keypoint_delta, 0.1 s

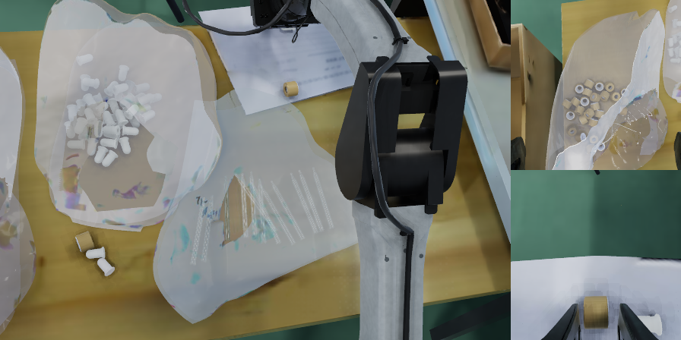R 143 666 625, -12 84 53, 98 0 21, 26. L -319 394 242, -4 87 49, 100 0 8, 98. Camera 707, 16 88 46, 98 -18 0

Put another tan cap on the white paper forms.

R499513500505502496496502495 L500500500505500500496500500
